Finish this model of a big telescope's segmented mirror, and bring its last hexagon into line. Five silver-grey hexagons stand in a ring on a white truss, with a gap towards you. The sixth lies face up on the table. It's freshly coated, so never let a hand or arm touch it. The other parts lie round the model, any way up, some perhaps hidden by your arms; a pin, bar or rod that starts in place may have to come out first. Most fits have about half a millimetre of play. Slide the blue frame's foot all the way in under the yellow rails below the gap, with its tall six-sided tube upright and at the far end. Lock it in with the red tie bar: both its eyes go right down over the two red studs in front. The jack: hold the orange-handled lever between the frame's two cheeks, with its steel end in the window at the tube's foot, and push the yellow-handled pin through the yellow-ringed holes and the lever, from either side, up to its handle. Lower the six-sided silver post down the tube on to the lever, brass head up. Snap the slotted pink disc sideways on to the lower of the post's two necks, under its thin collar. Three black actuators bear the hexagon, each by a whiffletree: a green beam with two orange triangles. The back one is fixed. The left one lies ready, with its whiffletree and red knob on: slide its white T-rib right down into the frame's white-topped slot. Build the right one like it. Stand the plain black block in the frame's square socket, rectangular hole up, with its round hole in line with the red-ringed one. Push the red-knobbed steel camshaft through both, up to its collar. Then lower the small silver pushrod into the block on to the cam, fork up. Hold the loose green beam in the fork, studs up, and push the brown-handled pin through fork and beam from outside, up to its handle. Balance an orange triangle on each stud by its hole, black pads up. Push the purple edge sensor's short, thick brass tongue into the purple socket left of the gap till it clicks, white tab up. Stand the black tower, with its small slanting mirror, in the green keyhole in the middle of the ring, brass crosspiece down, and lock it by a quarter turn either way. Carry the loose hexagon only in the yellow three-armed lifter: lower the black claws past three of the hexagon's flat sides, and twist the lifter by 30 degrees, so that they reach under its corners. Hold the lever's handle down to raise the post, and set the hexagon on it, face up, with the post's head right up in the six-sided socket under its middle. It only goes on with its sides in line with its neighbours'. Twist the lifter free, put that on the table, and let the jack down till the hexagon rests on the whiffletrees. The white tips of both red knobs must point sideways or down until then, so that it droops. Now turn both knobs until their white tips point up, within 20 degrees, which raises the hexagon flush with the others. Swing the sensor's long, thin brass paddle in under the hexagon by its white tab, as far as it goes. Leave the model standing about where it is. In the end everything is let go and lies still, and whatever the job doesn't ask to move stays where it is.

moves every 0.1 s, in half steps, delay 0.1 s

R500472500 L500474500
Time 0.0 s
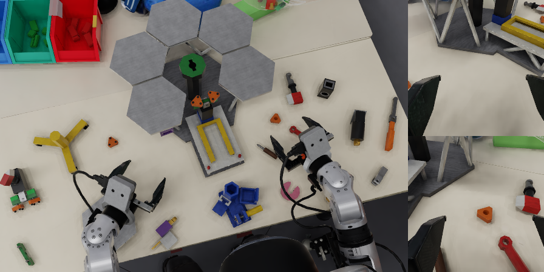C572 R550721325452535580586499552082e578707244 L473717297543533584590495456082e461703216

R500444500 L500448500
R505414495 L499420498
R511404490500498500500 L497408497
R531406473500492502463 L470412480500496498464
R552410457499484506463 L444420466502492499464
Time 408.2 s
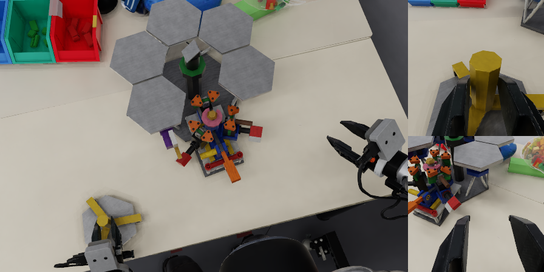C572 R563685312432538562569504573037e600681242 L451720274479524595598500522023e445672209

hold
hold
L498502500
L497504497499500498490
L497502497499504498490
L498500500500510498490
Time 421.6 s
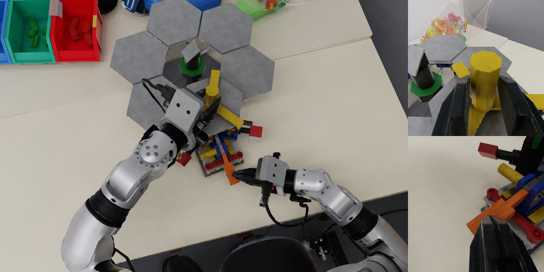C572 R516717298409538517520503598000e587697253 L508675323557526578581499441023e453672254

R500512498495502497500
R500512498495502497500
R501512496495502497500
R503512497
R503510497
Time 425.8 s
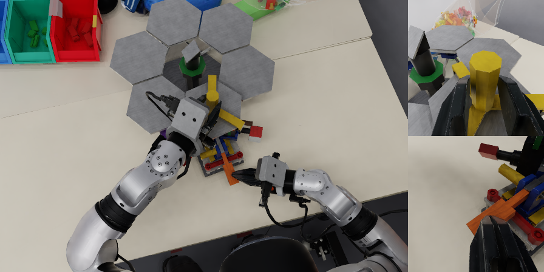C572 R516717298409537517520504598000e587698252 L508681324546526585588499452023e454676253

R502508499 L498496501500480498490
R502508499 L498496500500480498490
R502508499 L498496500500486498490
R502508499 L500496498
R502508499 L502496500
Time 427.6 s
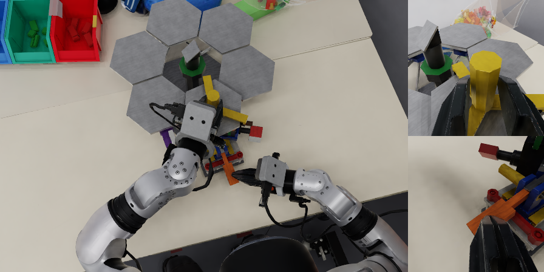C572 R516717298409537517520504598000e587698252 L508681324530526592595497470023e458679256

R502508499 L500498500502480500490
R502508499 L498500500500480502490
R502508499 L500498500500480502490
R502508499 L500498500500480502490
R502508499 L500500500500482502490
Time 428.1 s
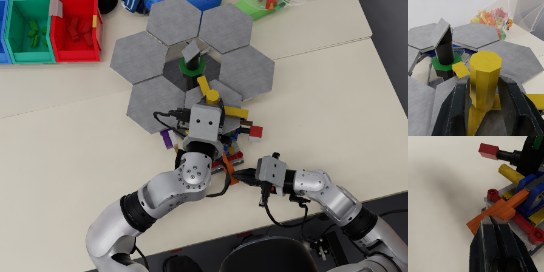C572 R516717298409537517520504598000e587698252 L508681325515526595599497485023e461680258

R502508499 L498500500501482502490
R502508499 L498498500501488502490
R502508499 L500498500501494502490
R502508499
R502508499
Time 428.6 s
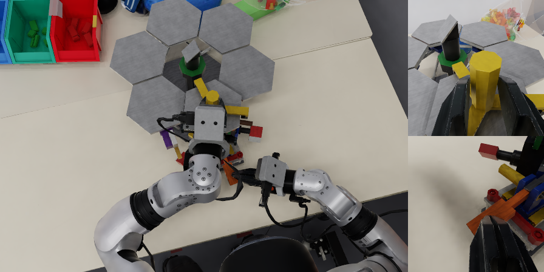C572 R516717298409537517520504598000e587698252 L507681325507527596600496493023e463681260

R502508499
R502508499 L504498501
R502508499
R502508499
R502508499
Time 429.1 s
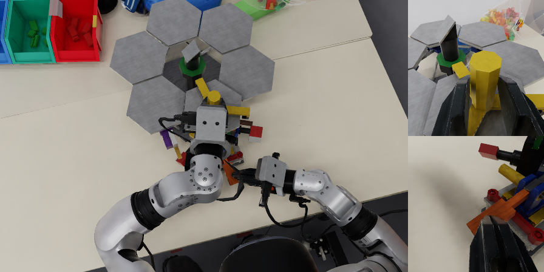C572 R516717298409537517520504598000e587698252 L507681324508527596600497493023e464681260

R502508499
R502508499
R502508499
R502508499 L498500501
R502508499
R502508499
R502508499
R502508499 L498498501
R502508499 L498496501
R502508499 L498492500
R502508499 L500492500
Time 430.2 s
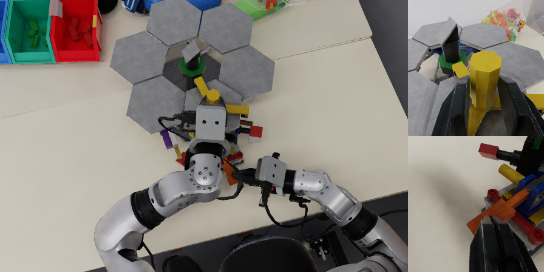C572 R516717298409537517520504598000e587698252 L507680325507526596600498493023e464680260

R502508499 L500490498
R502508499 L498490500
R502508499 L498494500
R502508499
R502508499
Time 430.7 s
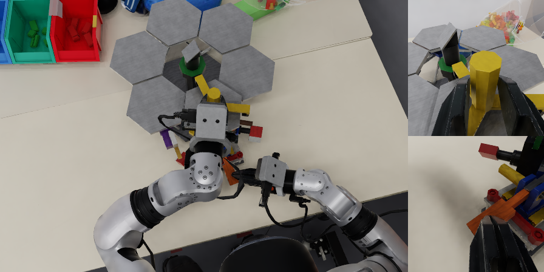C572 R515717298409537517520504598000e587698252 L507679325508526596600498493023e464679261

R502508499
R502508499
R502508499
R502508499
R502508499
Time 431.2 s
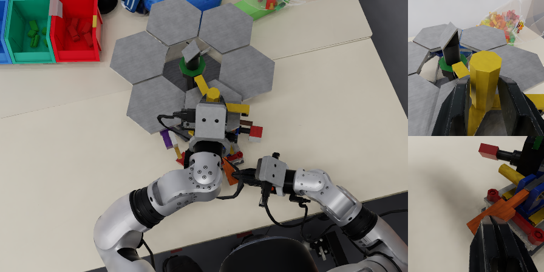C572 R515717298409537517520504598000e587698252 L507678325507526596600498493023e462679259

R502508499 L495480497504500499490
R502508499 L488460491505500497490
R502508499 L466458477511502490490
R502508499 L448468467514504485490
R502508499 L458482471514506485490
R502508499 L460482472514506487490
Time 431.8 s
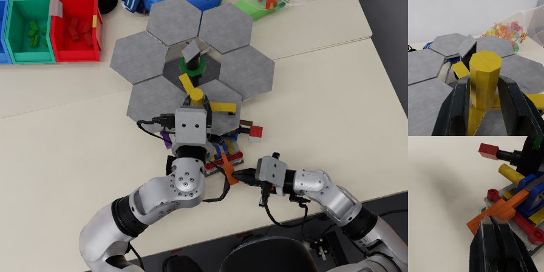C572 R515717298409537517520504598000e587698252 L498672321508519598599492493023e456678254

R502508499 L449484471512504486490
R502508499 L431484469514500487490
R502508499 L435488472509502490490
R502508499 L432492473505500495490
R502508499 L431494477
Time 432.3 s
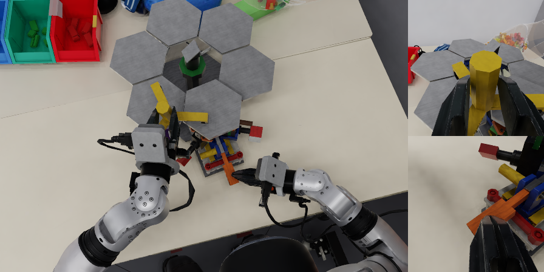C572 R515717298409537517520504598000e587698252 L483670315508513599599487494023e447678239

R502508499 L431504477498498501490
R502508499 L429512481492496506490e486486441
R502508499 L426514482490494508490e491484451
R502508499 L431530479486494513490
R502508499 L434540476484496517490
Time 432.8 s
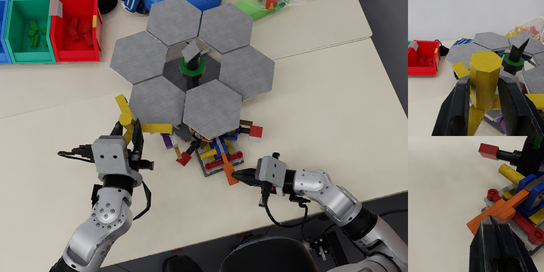C572 R515717298409537517520504598000e587698252 L467675310504520598600491497023e443675226

R502508499 L455534483488498514490
R502508499 L470542489492502508490
R502508499 L478560490493504504490
R502508499 L482560491493504502490
R502508499 L489560502498504501490
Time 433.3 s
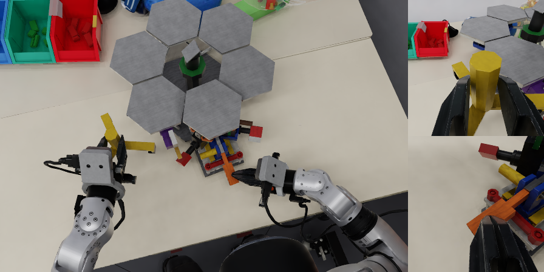C572 R515717298409537517520504598000e587698252 L460687307505528596600497496023e444677219

R502508499 L500570508499506498490
R502508499 L502584509495506497490
R502508499 L508582516
R502508499 L516582527498502501490
R502508499 L520572528
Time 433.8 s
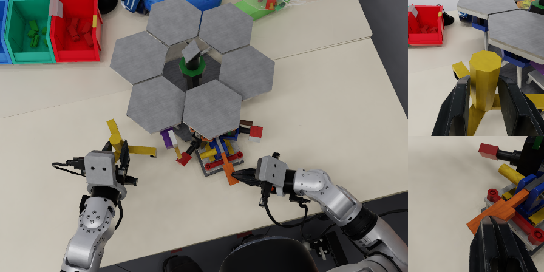C572 R515717298409537517520504598000e587698252 L462702311508528596600494493023e447686222

R502508499 L524568528501500504490
R502508499 L528558529503498505490
R502508499 L528550529505498505490
R502508499 L517534516
R502508499 L514528512
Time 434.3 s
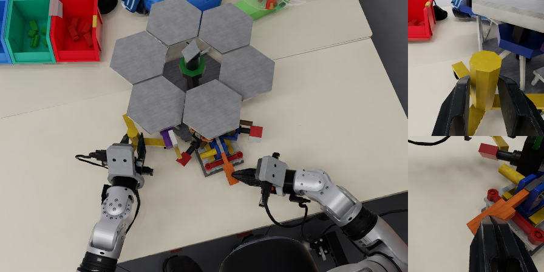C572 R515717298409537517520504598000e587698252 L467711318507526596600496494023e451694228

R502508499 L516526510501500504490
R502508499 L520526511
R502508499 L517524508
R502508499 L512522503
R502508499 L509522498
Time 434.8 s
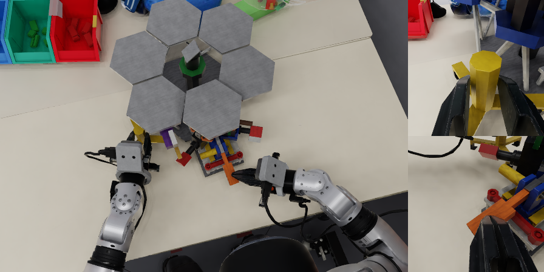C572 R515717298409537517520504598000e587698252 L468716320505525597600498495023e454696230

R502508499 L509520498
R502508499 L509522496
R502508499 L510524494
R502508499 L510516494
R502508499 L510514494
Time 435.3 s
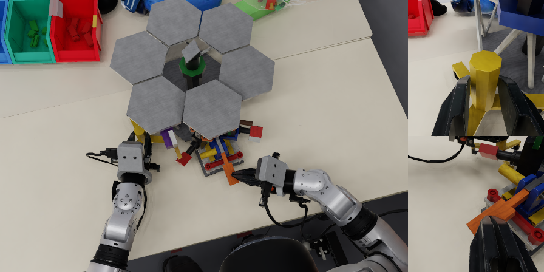C572 R515717298409537517520504598000e587698252 L468718321504525597600498496023e455698231

R502508499 L510510494
R502508499 L512510495
R502508499 L512508495
R502508499 L512508495
R502508499 L510506494
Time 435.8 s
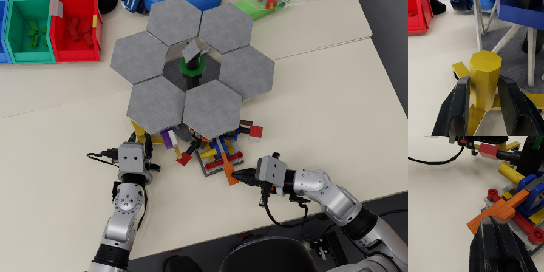C572 R515717298409537517520504598000e587698252 L469719320505526597600498495023e455698231

R502508499 L507502496
R502508499 L504500499
R502508499
R502508499
R502508499
R502508499 L498506500
R502508499 L500512498
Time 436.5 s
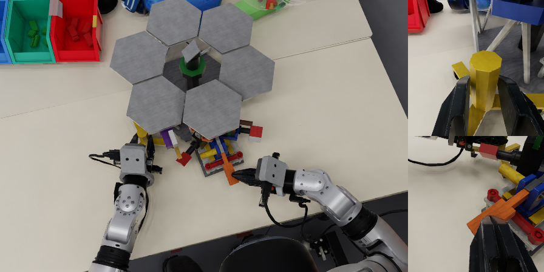C572 R515717298409537517520504598000e587698252 L470719320506525597600498494023e456698230

R502508499 L499516498
R502508499 L499518498
R502508499 L498512500
R502508499 L498506500
R502508499
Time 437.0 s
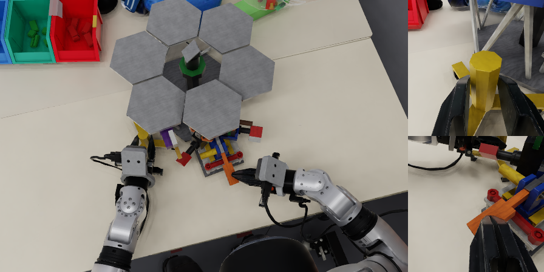C572 R515717298409537517520504598000e587698253 L470722320506525597600498494023e456699230

R502508499
R502508499
R502508499
R502508499
R502508499
R500504498
R500498498
R500494500
R500490500500500500500
R500488500
R500484502
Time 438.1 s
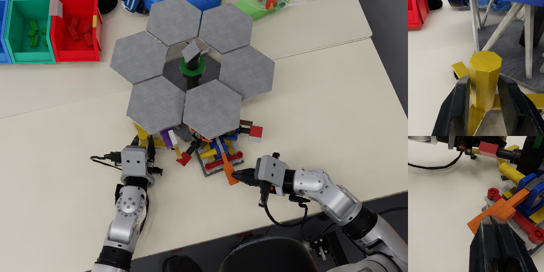C572 R516717298410539517521505598000e587697253 L470722320506525597600498494023e456699230

R498480501
R497480503
R497478503503498503500
R497478505
R497472503
